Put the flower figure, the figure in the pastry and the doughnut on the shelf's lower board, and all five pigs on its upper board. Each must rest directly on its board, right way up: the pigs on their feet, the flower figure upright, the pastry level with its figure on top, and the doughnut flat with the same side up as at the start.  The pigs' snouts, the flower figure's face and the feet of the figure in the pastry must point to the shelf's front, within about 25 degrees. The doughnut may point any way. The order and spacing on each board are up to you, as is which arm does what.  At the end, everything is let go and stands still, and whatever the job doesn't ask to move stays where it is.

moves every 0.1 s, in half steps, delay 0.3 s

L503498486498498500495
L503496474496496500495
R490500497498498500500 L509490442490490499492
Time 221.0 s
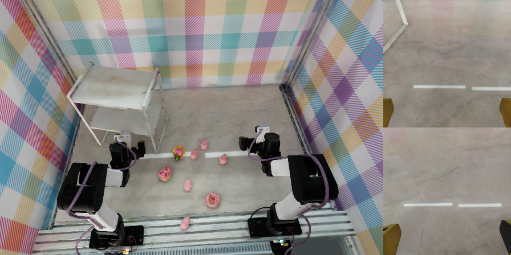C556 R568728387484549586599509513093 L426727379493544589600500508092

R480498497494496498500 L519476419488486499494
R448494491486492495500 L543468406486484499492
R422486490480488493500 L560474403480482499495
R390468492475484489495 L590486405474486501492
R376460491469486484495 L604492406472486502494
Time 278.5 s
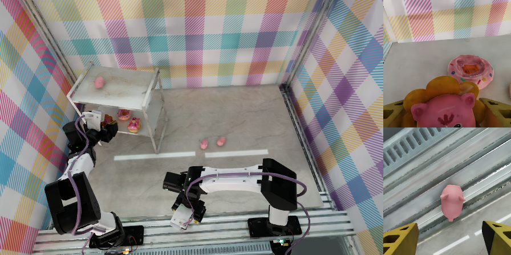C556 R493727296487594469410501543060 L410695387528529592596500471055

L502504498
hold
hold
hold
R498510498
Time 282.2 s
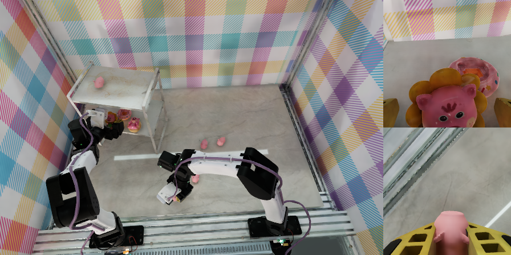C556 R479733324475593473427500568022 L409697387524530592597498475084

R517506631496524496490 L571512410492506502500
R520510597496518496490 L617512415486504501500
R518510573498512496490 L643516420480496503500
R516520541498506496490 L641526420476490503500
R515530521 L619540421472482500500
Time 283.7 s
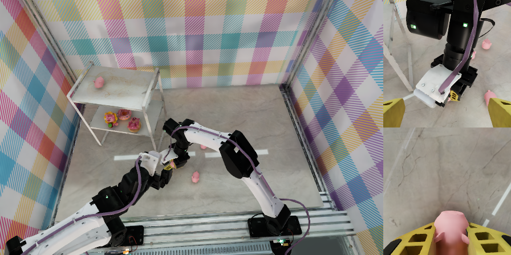C556 R477741357471593478444502583022 L472697335538544581591499458071

R504500506 L567582514513460487494
L573566528517462477500
L572540540518468471494
L570528544518474469500
L546510541518480473500
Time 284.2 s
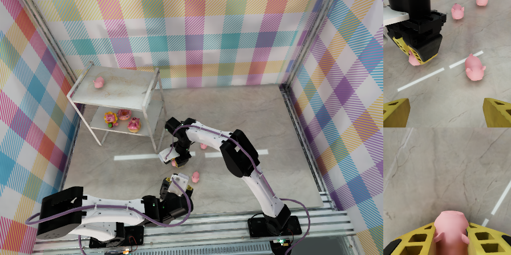C556 R479742358471593478444502583022 L490726329519553582595512470061

L526502536515484479500
L506490528513488485500
L497484524511488489500
L493484518510490493500
L489488515508490496500
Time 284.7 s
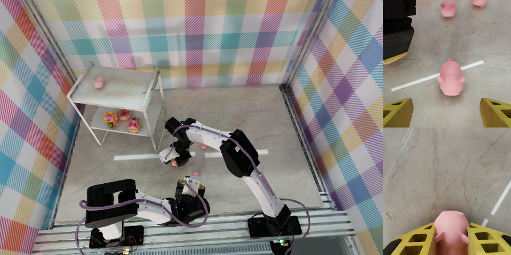C556 R479742358471593478444502583022 L499732333519549585597504476058

L487490515508492498500
L487492513508492500500
L487494511506492500500
L490498505504496502500
L492502504
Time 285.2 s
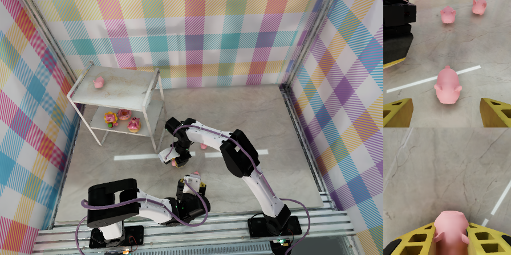C556 R479742358471593478444502583022 L499730334518545587598501479058

L494504502
L496504500
L496506498
L496506498
L496506498
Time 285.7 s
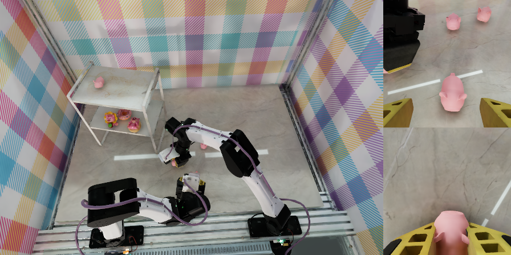C556 R479742358471593478444502583022 L498729335517544588598501481058

L496506498
L496506498
L496506498
L496504498
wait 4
R500500500500500500514
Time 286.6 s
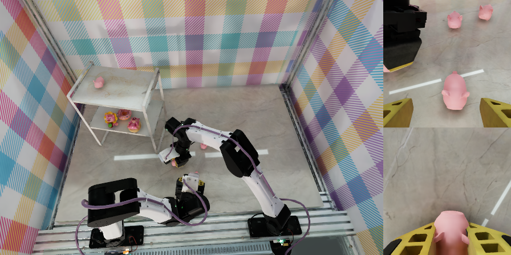C556 R479742358471593478444502583022 L498730335517544588598502481058

R500500500500500500508
hold
hold
hold
hold
hold
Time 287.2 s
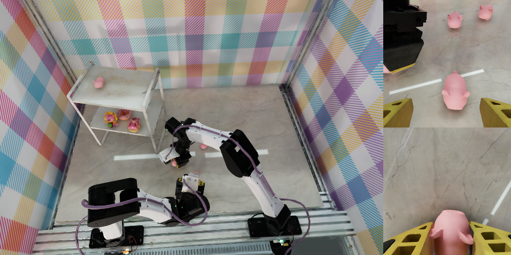C556 R479742358471593478444502583030 L498730335517544588598502481058

R502500500500500500518
R502500500500500500518
R500500500500500500521
R498498500500500502511
R500484502500500502506
R500472502
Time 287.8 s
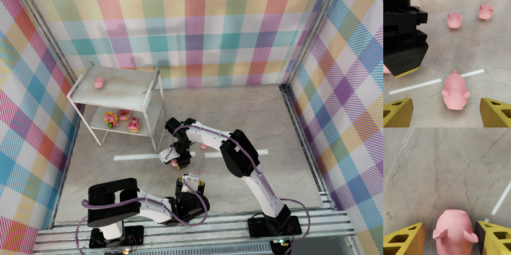C556 R479742358471593478444502583052 L498730335517544588598502481058

R502438504
R504402504
R512380509502506502500
R524378509502510502500
R560392509502532498500
